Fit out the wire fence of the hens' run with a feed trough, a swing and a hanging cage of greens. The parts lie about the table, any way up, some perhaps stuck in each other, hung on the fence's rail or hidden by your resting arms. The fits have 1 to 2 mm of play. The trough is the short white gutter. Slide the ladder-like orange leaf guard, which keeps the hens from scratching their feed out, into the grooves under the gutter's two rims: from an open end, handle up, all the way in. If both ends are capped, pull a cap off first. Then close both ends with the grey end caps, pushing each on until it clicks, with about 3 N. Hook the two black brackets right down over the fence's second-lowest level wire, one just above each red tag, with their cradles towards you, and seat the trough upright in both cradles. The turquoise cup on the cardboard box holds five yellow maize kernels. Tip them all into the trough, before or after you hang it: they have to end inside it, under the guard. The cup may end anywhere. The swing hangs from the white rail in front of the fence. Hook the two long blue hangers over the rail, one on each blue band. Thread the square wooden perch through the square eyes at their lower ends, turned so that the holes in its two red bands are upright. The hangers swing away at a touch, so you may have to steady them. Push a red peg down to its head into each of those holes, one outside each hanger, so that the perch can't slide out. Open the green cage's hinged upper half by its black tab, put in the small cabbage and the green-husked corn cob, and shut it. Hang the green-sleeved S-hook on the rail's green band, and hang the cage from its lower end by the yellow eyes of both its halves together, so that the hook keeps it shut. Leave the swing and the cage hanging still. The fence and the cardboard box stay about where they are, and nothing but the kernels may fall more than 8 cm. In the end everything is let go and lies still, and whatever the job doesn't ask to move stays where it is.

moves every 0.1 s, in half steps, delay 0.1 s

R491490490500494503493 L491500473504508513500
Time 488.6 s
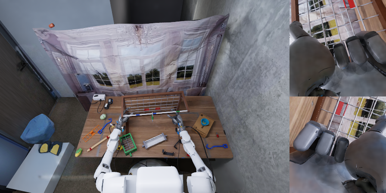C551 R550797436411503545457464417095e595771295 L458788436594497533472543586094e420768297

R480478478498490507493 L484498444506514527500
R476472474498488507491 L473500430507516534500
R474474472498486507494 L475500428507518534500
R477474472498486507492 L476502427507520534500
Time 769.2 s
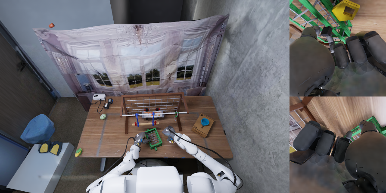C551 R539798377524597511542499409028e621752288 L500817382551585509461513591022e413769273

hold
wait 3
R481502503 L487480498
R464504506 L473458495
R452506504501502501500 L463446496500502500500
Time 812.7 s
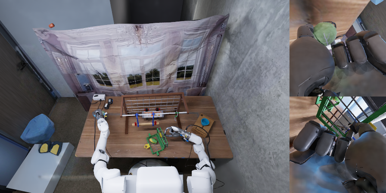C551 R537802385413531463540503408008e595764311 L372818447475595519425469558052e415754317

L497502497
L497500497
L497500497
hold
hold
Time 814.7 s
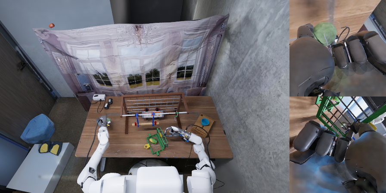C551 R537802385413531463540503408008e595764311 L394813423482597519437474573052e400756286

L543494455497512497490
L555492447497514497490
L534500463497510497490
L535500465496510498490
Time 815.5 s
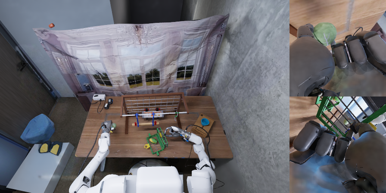C551 R537802385413531463540503408008e595764311 L410811407488598518449479583052e395751273

L548494461499514499490
L560494453496518498490
L537498469496510498490
L537498469497510497490
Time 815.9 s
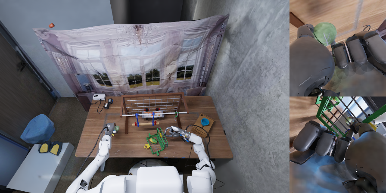C551 R537802385413531463540503408008e595764311 L419810400490598517457481588052e393748268

L550498462497514497490
L561498454497518497490
L539498469497510497490
L539498472496510498490
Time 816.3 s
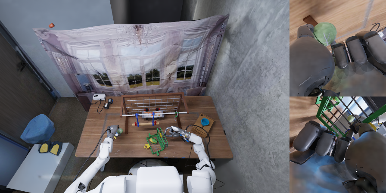C551 R537802385413531463540503408008e595764311 L428809393494599516464483592052e391745264

L552498465496514498490
L565498459497518497490
L541500471497512497490
L541500473497512497490e493484498
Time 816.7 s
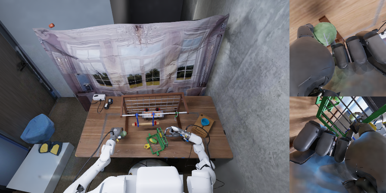C551 R537802385413531463540503408008e595764311 L438808386496599514473486595052e390743262

L552498471497516497490
L568498462497520497490
L544500473499512499490
L545502475496512498490
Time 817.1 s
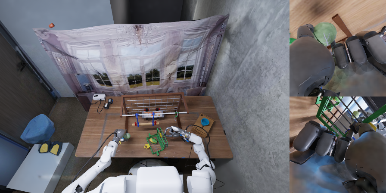C551 R537802385413531463540503408008e595764311 L447808381499599512482488598052e389740262

L556502473496516498490
L571500468496520496490
L545498481497512497490
L546500482497512497490
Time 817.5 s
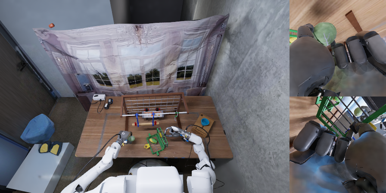C551 R537802385413531463540503408008e595764311 L458808375502600510492491599052e389740263

L559500478497516497490
L572502472496520496490
L546500485497512497490
L547500486499514499490
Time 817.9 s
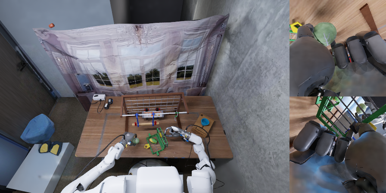C551 R537802385413531463540503408008e595764311 L468809371504600507502493600052e389742265

L562502484497518497490
L577502481496520496490
L549500491499512496490
L551500494499512496490
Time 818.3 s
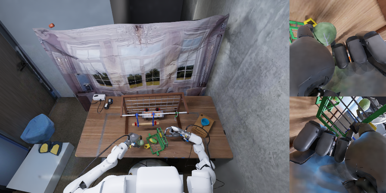C551 R537802385413531463540503408008e595764311 L479810367506600504513495599052e391745269

L563506491496518496490
L578506488495522494490
L550502498499512496490
L551502502499512496490
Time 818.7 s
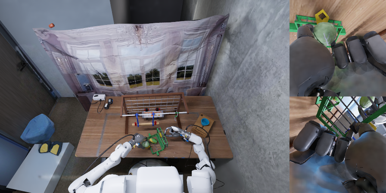C551 R537802385413531463540503408008e595764311 L490811365509600501524497597052e394751273

L564508501497518497490
L574508500496520496490
L552502504499512496490
L541502506499510496490
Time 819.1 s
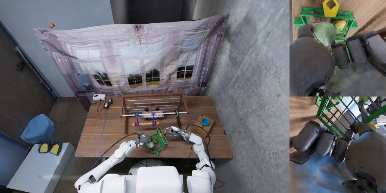C551 R537802385413531463540503408008e595764311 L501813364510599497534499594052e399757279

L538506506497512497490
L537506507499510499490
L532504508499508499490
L528502504499506499490
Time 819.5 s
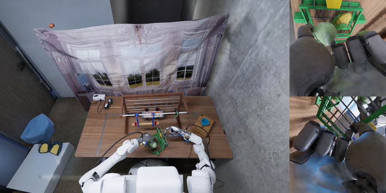C551 R537802385413531463540503408008e595764311 L508814365511599495540500591052e403760284

L522502504499506499490
L521502502
L518502502499504499490
L518502502499506499490
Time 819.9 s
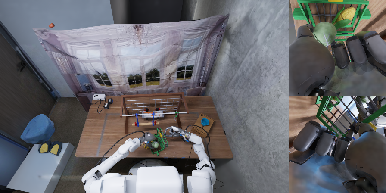C551 R537802385413531463540503408008e595764311 L511815366511599494543500590052e406762287

L517502504
L513500502
L508498500
hold
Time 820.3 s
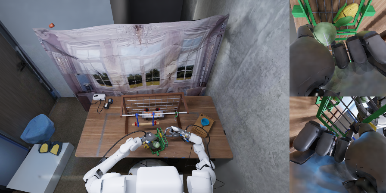C551 R537802385413531463540503408008e595764311 L514815366511599493545501589052e407762289

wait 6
L500524500
L500544500
L502546496
L503538494
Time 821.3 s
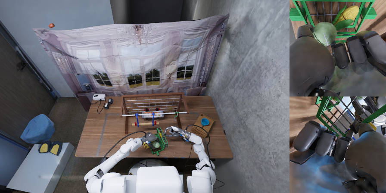C551 R537802385413531463540503408008e595764311 L514820367511599494545500589052e408763289

L504532496
L502528496
L502522496
L502518496
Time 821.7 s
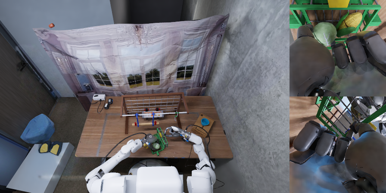C551 R537802385413531463540503408008e595764311 L514826367511599494545501589052e409764288

L503516497
L503516497
L503516497
L501512499
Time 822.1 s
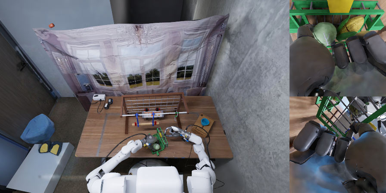C551 R537802385413531463540503408008e595764311 L514829367511599493545501589052e410765288

L501506499
hold
L501500499499502499516
L501500499499502499516
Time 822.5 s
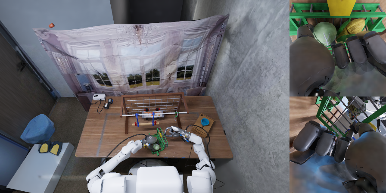C551 R537802385413531463540503408008e595764311 L514831366512599493545501589052e410765288

L500498500500500500513
L500498500
hold
hold
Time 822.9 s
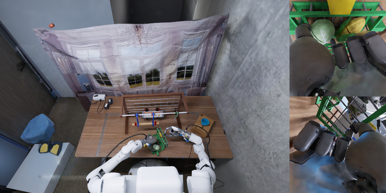C551 R537802385413531463540503408008e595764311 L515830366512599493546501589062e410765289

hold
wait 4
L500478506
L499454514
L498436524503500497500
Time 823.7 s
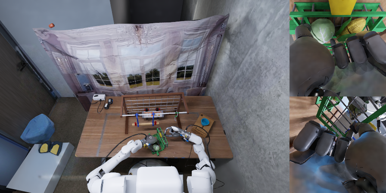C551 R537802385413531463540503408008e595764311 L514829366511599491546502589062e410765289

L493432528502498496500
L468424527496494484500
L448412529494492473500
L426422532493488471500
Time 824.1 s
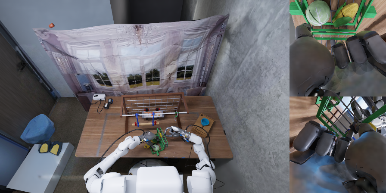C551 R537802385413531463540503408008e595764311 L512814369521597488545501590062e406761290

L425432528493488471500
L425442522491488470500
L426446520490488471500
L426452520490488471500
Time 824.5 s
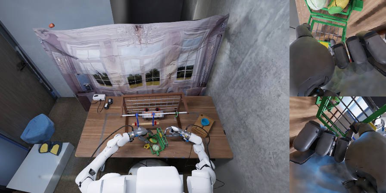C551 R537802385413531463540503408008e595764311 L499799373545588484538498593062e398754285

L427452518489488470500
L429454517489488470500
L430452516489490470500
L431450517489490470500
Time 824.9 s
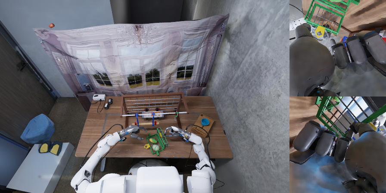C551 R537802385413531463540503408008e595764311 L486787376565573481530498595062e395750282

L431450517489488470500
L433446516489488470500
L434446514489490470500
L460472507494494484500
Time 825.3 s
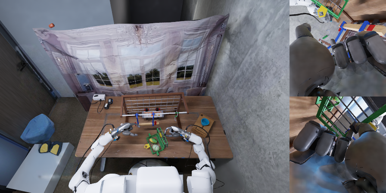C551 R537802385413531463540503408008e595764311 L473774380582553481523500597062e393749279

L486498502
hold
hold
hold
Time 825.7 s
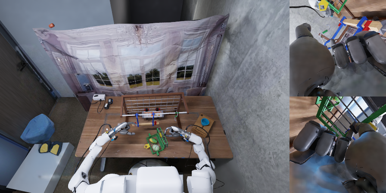C551 R537802385413531463540503408008e597764310 L470772380585550482521500598062e393748279

R485496495505500485494
R471492489511500471494
R464490473514498465494
R459490470514496465494
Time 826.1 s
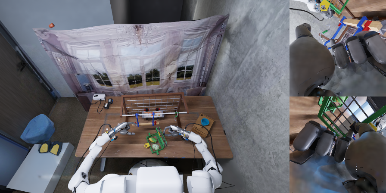C551 R534801386417545466539502408008e607760304 L470772380585550482521500598062e393748279

R457494469514496465494
R459496470513496467494
R459500470513498467494
R459502473514498465494
